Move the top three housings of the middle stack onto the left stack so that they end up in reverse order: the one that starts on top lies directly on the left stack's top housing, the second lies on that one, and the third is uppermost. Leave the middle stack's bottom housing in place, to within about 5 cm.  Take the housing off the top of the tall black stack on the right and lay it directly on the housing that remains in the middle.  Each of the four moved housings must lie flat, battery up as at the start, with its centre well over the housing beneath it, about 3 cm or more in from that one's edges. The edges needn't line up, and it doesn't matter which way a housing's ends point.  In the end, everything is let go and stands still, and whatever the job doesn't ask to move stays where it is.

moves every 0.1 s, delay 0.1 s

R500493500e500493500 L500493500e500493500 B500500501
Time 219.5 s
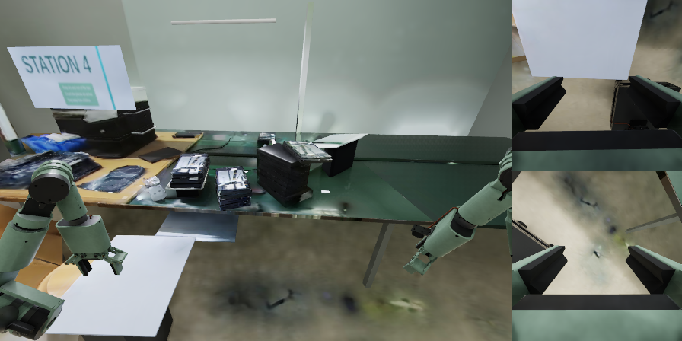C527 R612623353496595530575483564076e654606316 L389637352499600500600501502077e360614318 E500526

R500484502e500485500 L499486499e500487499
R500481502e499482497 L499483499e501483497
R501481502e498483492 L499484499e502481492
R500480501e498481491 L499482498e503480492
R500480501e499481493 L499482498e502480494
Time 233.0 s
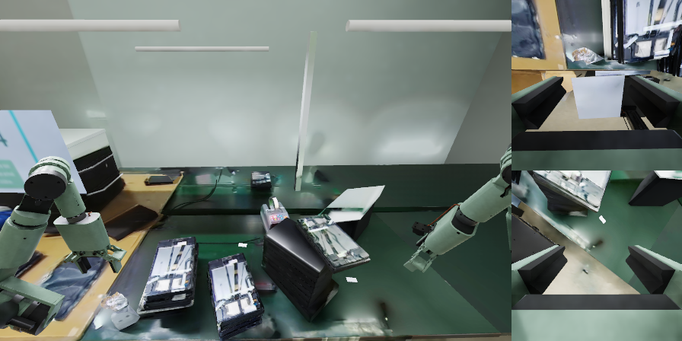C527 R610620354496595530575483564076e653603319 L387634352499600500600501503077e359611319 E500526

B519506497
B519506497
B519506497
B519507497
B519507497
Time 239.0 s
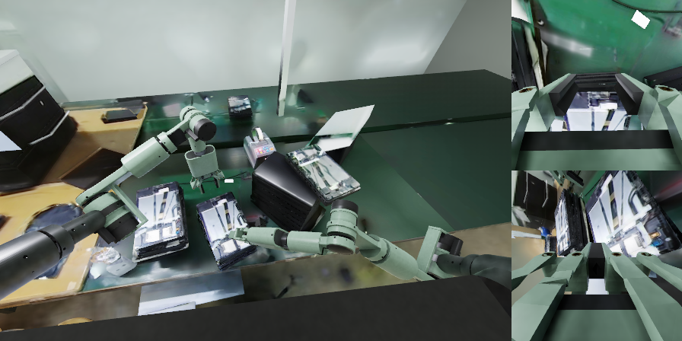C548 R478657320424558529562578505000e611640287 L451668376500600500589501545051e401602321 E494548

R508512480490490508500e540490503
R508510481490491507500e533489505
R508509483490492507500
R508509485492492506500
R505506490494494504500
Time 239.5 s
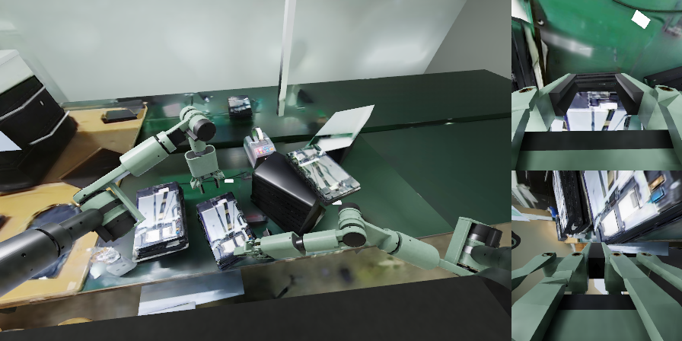C548 R481662310414551507551586502000e628635290 L450668376500600500590501545051e400601321 E494548

R504504494496497503500
R502501497 Le494497502
Le494497502
hold
hold
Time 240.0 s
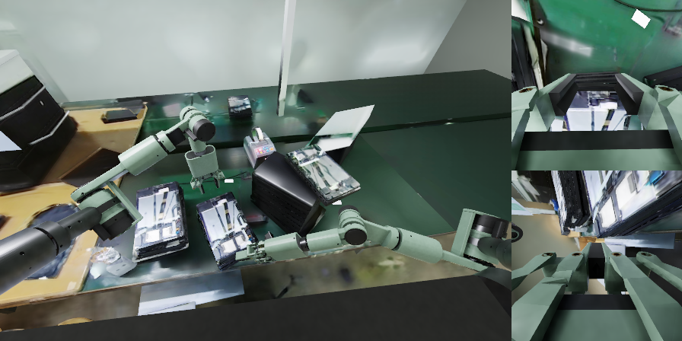C548 R482663307412548501548588500000e633632294 L450668376500600500589500545051e399600322 E494548

hold
R500505501 L501502499
R501510502 L502505499
R502519503 L503513499
R501526504 L504520498
R499524505 L504521495
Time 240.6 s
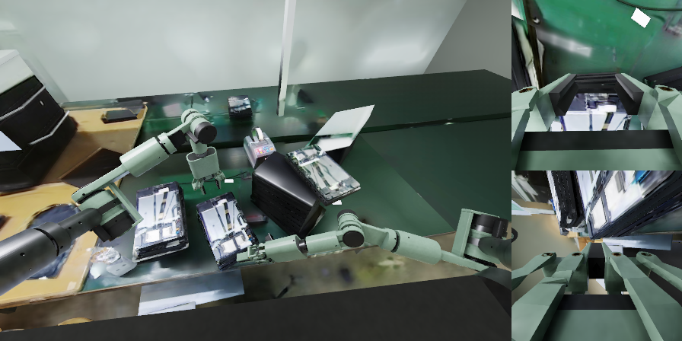C548 R483669308412548501548588500000e634632294 L451671377500600500589500545051e399601321 E494548

R498519507 L503518493
R496509508 L504510491
R495503509 L505504490e494502499
R495499509 L505500491e494499501
R496498509e494502501 L504499492
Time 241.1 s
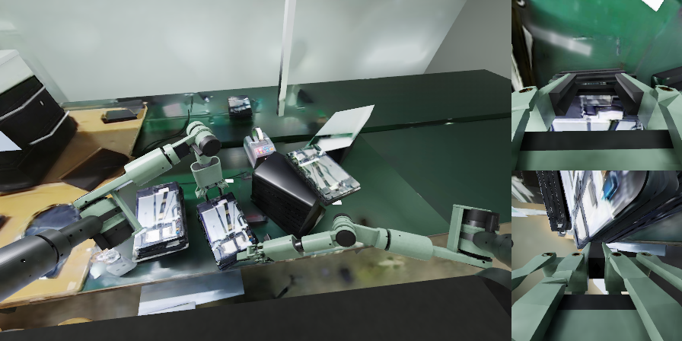C548 R482676312412548501548588499000e632631297 L453677373500600500590500545051e400604319 E494548

R497495506e495502498 L503495494
R497491504 L502492495
R498483504 L502484496
R499475504 L501478498
R499478504 L502480498
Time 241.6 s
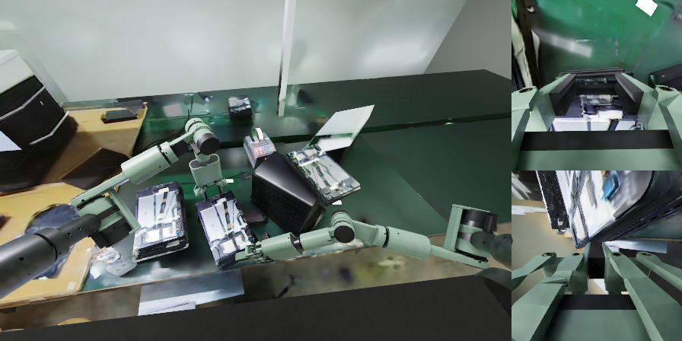C548 R481673311413549498549587499000e631632298 L453672372498600502590501544051e398603320 E494548

R499483503 L502486498
R499491503 L502493498e495494504
R499496504 L502498498e495496503
R499497503 L501500498
R499497503 L501500497
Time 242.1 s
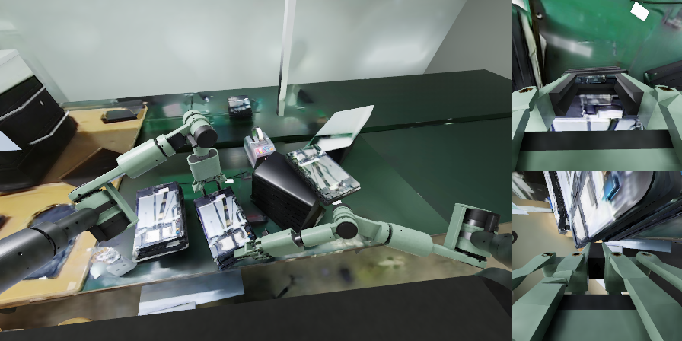C548 R480668311413549498549587499000e631631298 L453667372498600502590501544051e397600322 E494548

R499497503 L502500497
R499498503 L502500498
R500498503 L502500498
R499497503 L502500497
R496491503 L499493497
R493484503 L497486498500500499500
R486471505500502500500 L492474499500501499500
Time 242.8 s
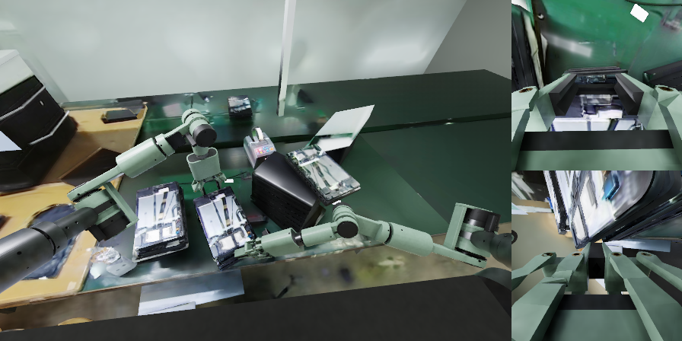C548 R480665311413550499550587499000e627632299 L452664373499600502590500544051e396599323 E494548

R480461504500503500500 L487464499499502500500
R469463505501503501500 L478467501499502500500
R462471506502503501500 L471474501499502500500
R453483505501503501500e445511495 L460486501499502500500
R446491505501503501500e440510491 L454495502
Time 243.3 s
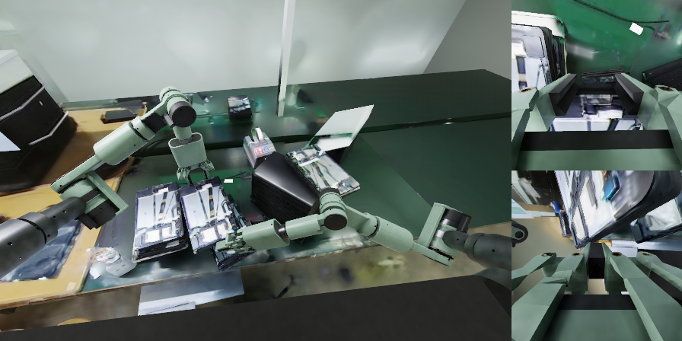C548 R463651312413550502550587497000e609635300 L438650374499600503592500539051e386595325 E494548

R443495505500503501500 L450500501499501500500
R443496505501503501500 L450501501499501500500
R442496505501503501500 L450501501499501499500
R442496505500503501500 L450501502499501499500
R446497505500503501500 L453503501499501500500
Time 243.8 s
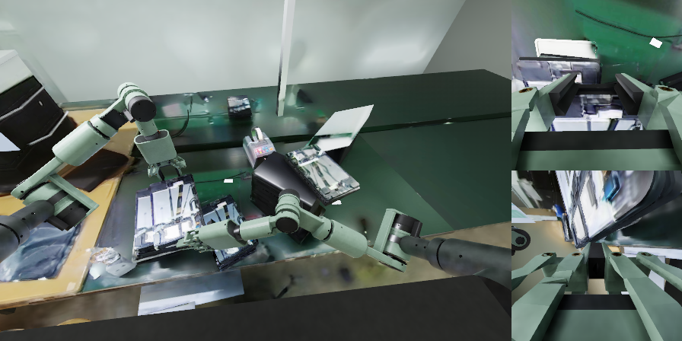C548 R436651313413549506549587495000e583637298 L414650377499600503593500536051e369595322 E494548

R450499504 L456504500499501500500
R465506504501502500500 L470510499
R478511504 L483516498
R490512502 L493516498
R498510501e504498507 L498513499
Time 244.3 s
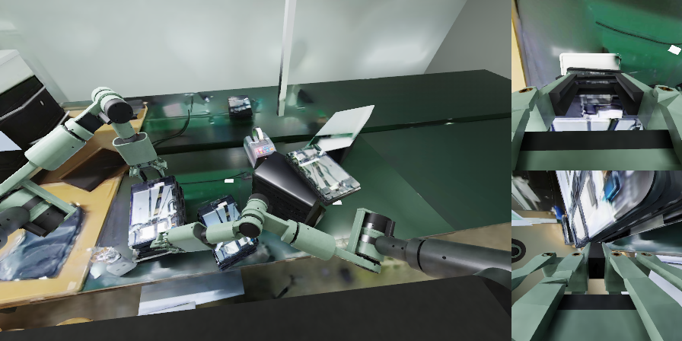C548 R418655314414550508549587494000e566633296 L398654378499600503595500533051e357596317 E494548

R502505498e507499507 L499508503
R503502495 L498505506
R504500492 L497502509
R504500489 L497500511
R503500491e505500502 L497499509
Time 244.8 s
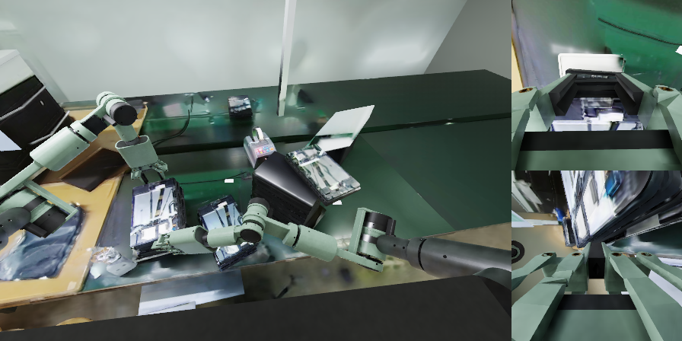C548 R419657313413548511548587494000e568634297 L397658381500600500594500534051e358596318 E494548

R502500494e504498507 L498500505
R501500498 L499500502
hold
hold
hold
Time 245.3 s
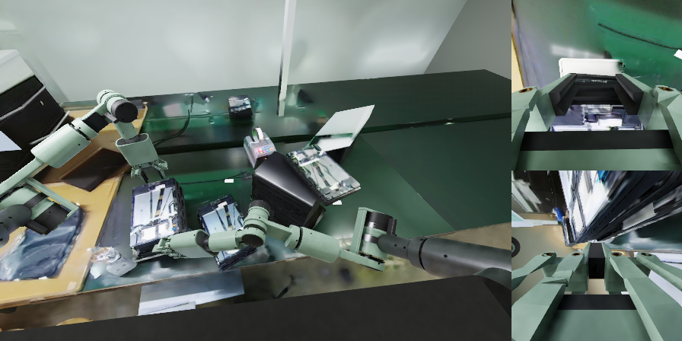C548 R420657311413549511548587494000e569634297 L396658382500600500594500534051e359594319 E494548

R501493499 L500492501
R501485499 L500485501
R509479498 L507479501
R518475497 L514475501
R536483498500498500500e532502515 L530481500500498500500
R551492499500497500500e548503517 L543490498500497500500
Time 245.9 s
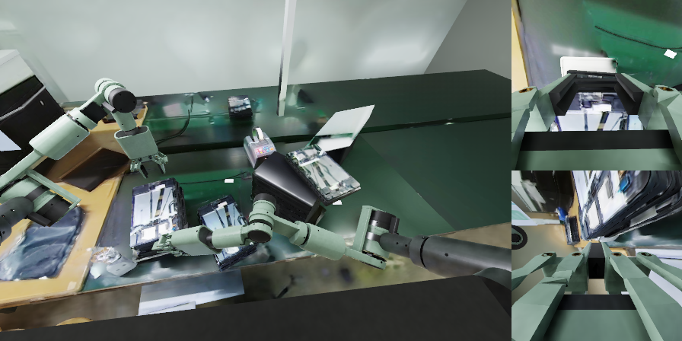C548 R427646310413548510547588495000e576634300 L403649382500600500593500536051e363591322 E494548

R560499501500497500500 L551496497501497500500
R562501500500496500500 L553499495500497500500
R563502501500496499500 L554500495500498500500
R563502501500497499500e563498497 L554499495500497500500
R560506500500497500500e563496491 L550503495500497500500
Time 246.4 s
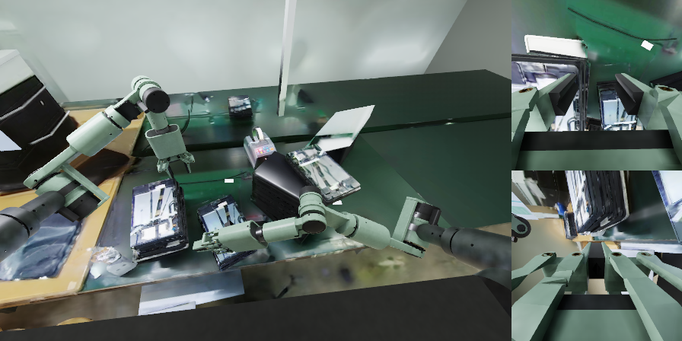C548 R456646309413548504548588498000e602634305 L428648380500600500591500541051e379592326 E494548

R556510499499497500500 L547508496500497500500
R545525501499498499500 L536523496
R534538502500498500500 L526536496500498500500
R525546501499497500500 L516544496500497500500
R521548502499498499500 L512547497500497500500
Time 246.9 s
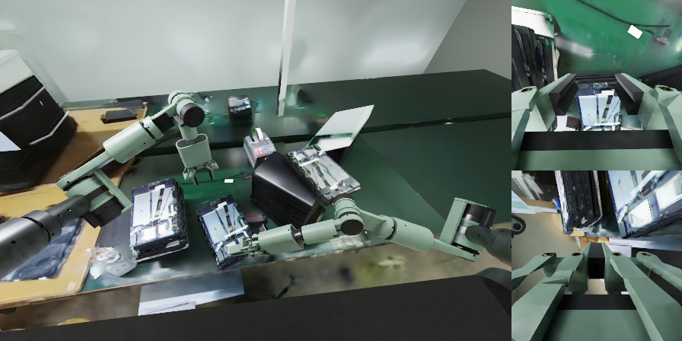C548 R479658309412548499548588501000e629630302 L447659378500600500589500545051e393594326 E494548

R514535502e513498492 L508536497
R509523501499499500500e506501491 L505524497500499500500
R504511499 L502511499
R501503500 L500503500
hold
